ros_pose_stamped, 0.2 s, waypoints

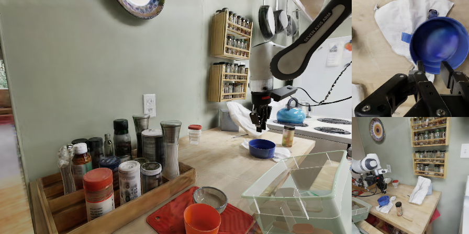R 349 14 119, -2 -18 -98, 10 98 -18, 29. Camera 51 773 310, 74 -65 -19, -66 -75 1
pose: {position: {x: 0.3492, y: 0.0139, z: 0.1191}, orientation: {x: -0.050, y: -0.994, z: 0.092, w: 0.007}}
gripper: {position: 0.0294}

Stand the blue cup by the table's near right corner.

pose: {position: {x: 0.3464, y: 0.0514, z: 0.1122}, orientation: {x: -0.058, y: -0.994, z: 0.095, w: -0.001}}
gripper: {position: 0.0304}
